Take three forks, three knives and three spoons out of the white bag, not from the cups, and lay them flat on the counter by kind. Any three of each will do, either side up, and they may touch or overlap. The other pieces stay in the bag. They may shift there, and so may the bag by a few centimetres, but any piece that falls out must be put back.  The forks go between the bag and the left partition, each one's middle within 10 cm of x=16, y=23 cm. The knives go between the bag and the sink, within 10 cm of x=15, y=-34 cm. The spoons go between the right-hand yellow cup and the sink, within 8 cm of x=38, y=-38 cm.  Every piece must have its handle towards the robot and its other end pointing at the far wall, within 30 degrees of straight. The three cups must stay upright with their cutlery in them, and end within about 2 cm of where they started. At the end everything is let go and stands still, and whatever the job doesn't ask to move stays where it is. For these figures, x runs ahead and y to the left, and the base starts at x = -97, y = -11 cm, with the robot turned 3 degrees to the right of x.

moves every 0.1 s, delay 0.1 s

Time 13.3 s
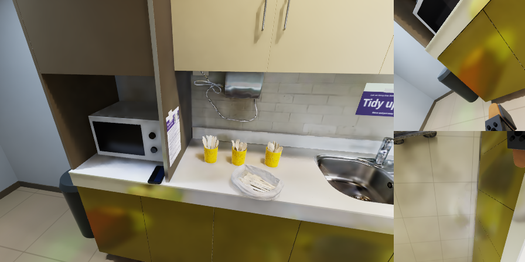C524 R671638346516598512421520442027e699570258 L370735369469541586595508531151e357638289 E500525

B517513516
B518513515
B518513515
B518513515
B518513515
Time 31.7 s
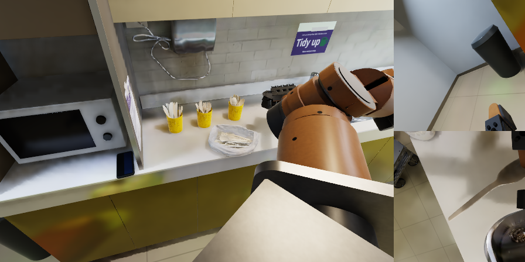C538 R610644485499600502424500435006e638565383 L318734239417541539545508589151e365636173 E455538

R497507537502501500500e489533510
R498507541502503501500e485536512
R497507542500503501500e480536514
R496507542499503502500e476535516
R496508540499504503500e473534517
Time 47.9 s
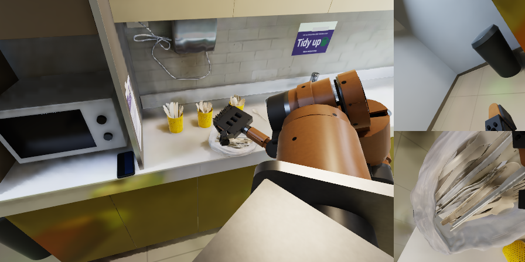C538 R533655442503597525507525403005e633603361 L318734239417541538545508589151e365636173 E455538

R494459492e506495490
R497481496e503497495
R499496499
hold
hold
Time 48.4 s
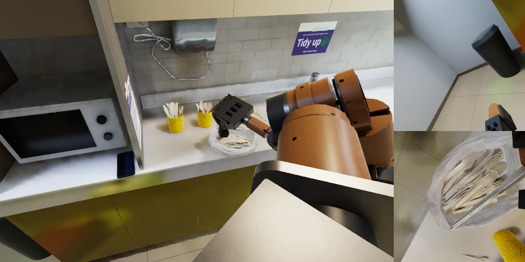C538 R531643440502597525507524403005e635602358 L318734239417541538545508589151e365636173 E455538

hold
R502497505501500501500e501498503
R506487520503505502500e497503503
R515475539506511504500e492513503
R523465553507517508500e487520502
R537459562507522509500e482525503
R550459564505526511500e478528504
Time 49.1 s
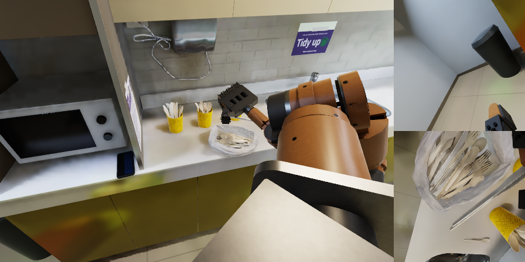C538 R540631459501594533485533407005e631608359 L318734239417541538545508589151e365636173 E455538

R565466561502529512500e473530505
R574479551499530513500e469531505
R579496540494531514500e465531506
R576515526489529515500e462529507
R565533512486525517500e460527506
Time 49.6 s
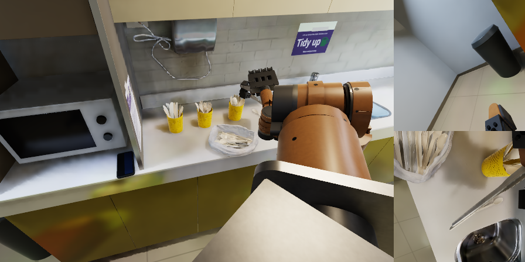C538 R578621486499596529432521430005e615623362 L318734239417541538545508589151e365636173 E455538

R551548500482522517500e459524506
R534557491480517517500e459520507
R515559485481512517500e462516505
R502555482482508516500e466512504
R493546482485504514500e472509504
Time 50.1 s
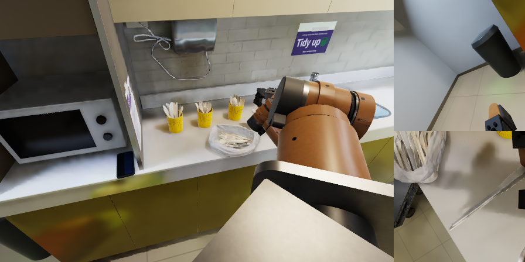C538 R599649483476597498413478457005e595634365 L318734239417541538545508589151e365636173 E455538

R490534486489502510500e479506502
R492519492494501506500e487503502
R496506497498501503500e495501501
hold
hold
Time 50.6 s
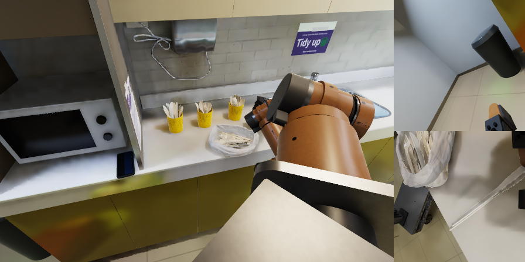C538 R596661478463592486415461464005e587636366 L318734239417541538545508589151e365636173 E455538

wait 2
R500504500
R500508500
R500510500
R500509500500499499500
R500509499
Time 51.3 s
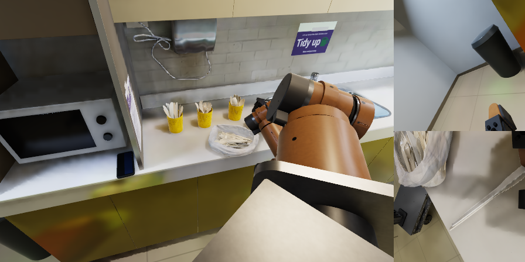C538 R596664478464592486415461463005e587637365 L318734239417541538545508589151e365636173 E455538

R500510499
R500509500
R500507500
R500505499
R500503499
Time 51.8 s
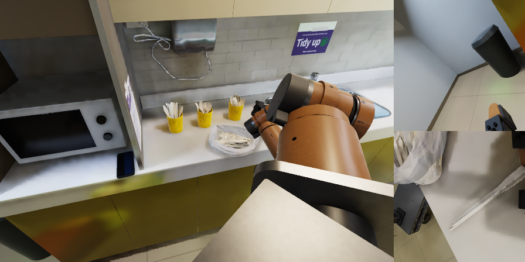C538 R596668478464592486415462463005e586637363 L318734239417541538545508589151e365636173 E455538

R500500500500500500531
R500498500500500500531
R500497500500500500510
R500497500
R500496500
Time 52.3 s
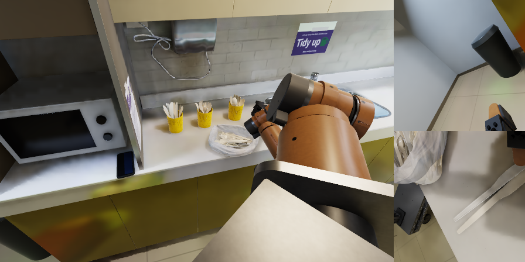C538 R596668478464592486415461463036e586637363 L318734239417541538545508589151e365636173 E455538

R500494500
R500491500
R500489500
R500488500
R501488500
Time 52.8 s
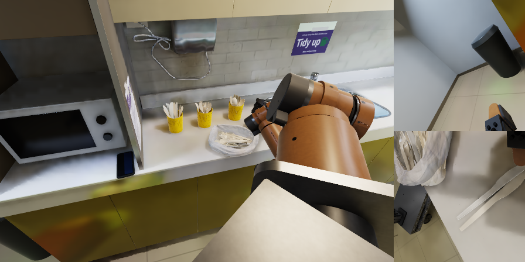C538 R595664478464592486415461463036e587637364 L318734239417541538545508589151e365636173 E455538

R501488500
R500488501
R500493501
R500498500
hold
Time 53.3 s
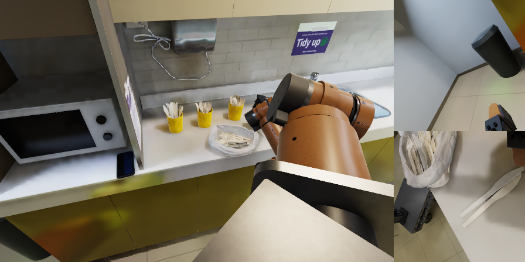C538 R596659478464592486415462463036e588636367 L318734239417541538545508589151e365636173 E455538

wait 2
R501495503501500499500e503499501
R503479511506498496500e514495503
R503459519512495493500e528490503
R497443524516492491500e540483505
R484435523517487489500e549475507
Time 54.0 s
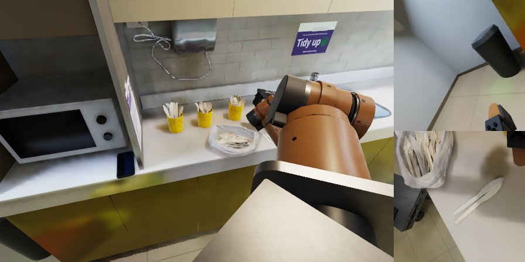C538 R596646484470595497415472455036e596632368 L318734239417541538545508589151e365636173 E455538

R466436517517482487500e553467508
R447447507515477487500e553460507
R432467492511473488500e550455508
R424490475505471489500e545450508
R426514459499470489500e538449509
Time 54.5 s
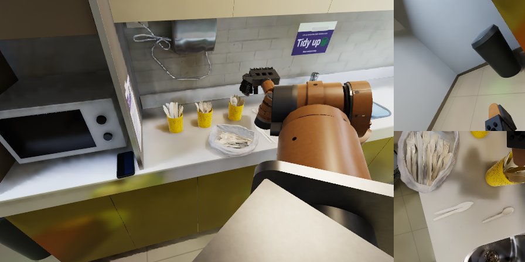C538 R569620487486598515439503421036e622613372 L318734239417541538545508589151e365636173 E455538

R435532447494471490500e530450508
R451542440490476491500e522455508
R467543442489481493500e515462508
R480536452490486495500e510471506
R492522470494492496500e505483503
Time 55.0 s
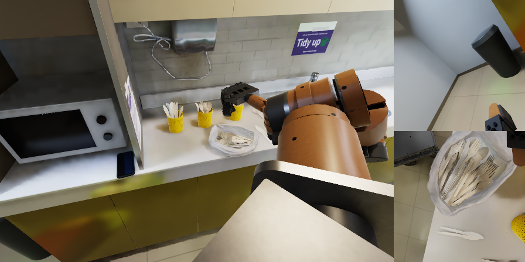C538 R541637459496600497480496402036e635591376 L318734239417541538545508589151e365636173 E455538

R498508489498497498500e502494501
R500501499
R500500500
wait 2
Re500501499
R500499501502499501500e501502497
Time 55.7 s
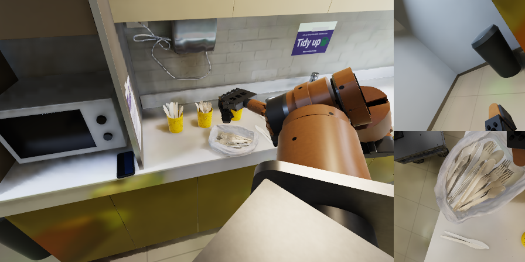C538 R539641454499600493485493401036e636587376 L318734239417541538545508589151e365636173 E455538

R499498501504499501500e502503494
R501499500506499500500e502504492
R499500498507497501500e503505488
R500502496507496501500e503506486
R501504494508496500500e503506485
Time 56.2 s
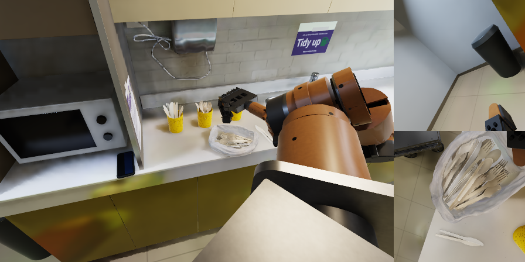C538 R539640453497600502488502401036e637589373 L318734239417541538545508589151e365636173 E455538

R501508491507495499500e503507484
R500512487506494499500e503507484
R501515485506494498500e502506484
R502518484505494497500e502506485
R502519483503494496500e502505485
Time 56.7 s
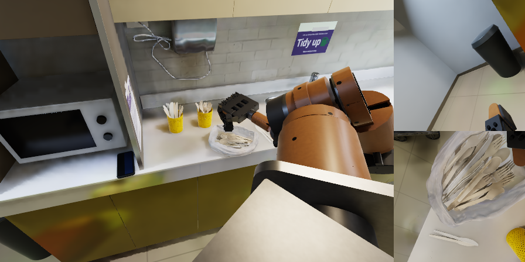C538 R538645447498599515499514401036e638592365 L318734239417541538545508589151e365636173 E455538

R503519484502495496500e501504487
R503517486502496497500e501503489
R503515488501496498500e501503491
R502510492500497498500e501501494
R502505497e500501498
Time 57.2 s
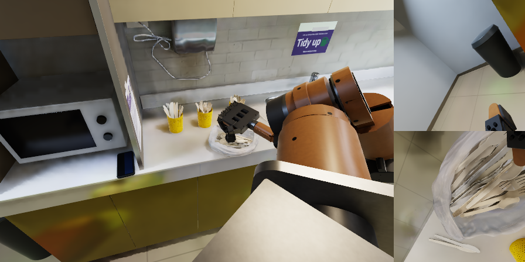C538 R539653440501598518507518402036e639594360 L318734239417541538545508589151e365636173 E455538

R500502499
hold
hold
R501502499
R500501499
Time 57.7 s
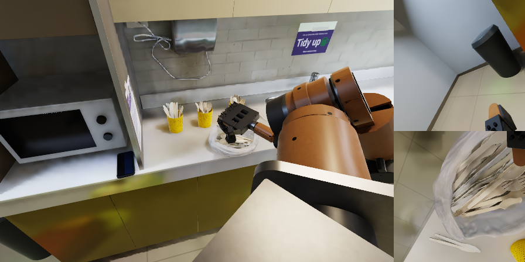C538 R539654440502598518508518402036e639594359 L318734239417541538545508589151e365636173 E455538

hold
hold
hold
R502504500501500501487
R504508499502500501487
R505510499502500500500
